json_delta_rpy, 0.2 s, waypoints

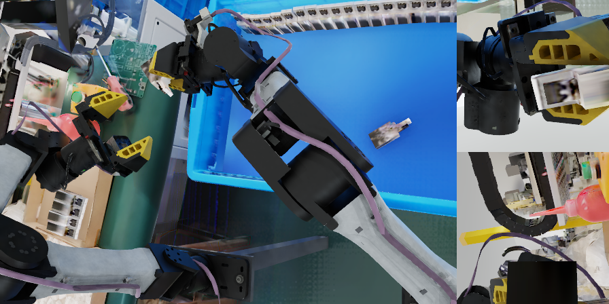R 364 274 306, -5 99 10, -23 8 -97, 23. L 272 306 329, 60 -74 -32, 79 62 5, 94. Camera 147 -192 882, 11 48 -87, 6 -88 -47

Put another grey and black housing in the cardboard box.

{"right": {"position": {"x": 27.7, "y": -3.6, "z": 12.4}, "rotation": {"roll": 4.9, "pitch": -3.6, "yaw": -3.8}, "grip": 0.10}, "left": {"position": {"x": 28.9, "y": 7.4, "z": 39.3}, "rotation": {"roll": 8.0, "pitch": -6.9, "yaw": -2.9}, "grip": 1.00}}
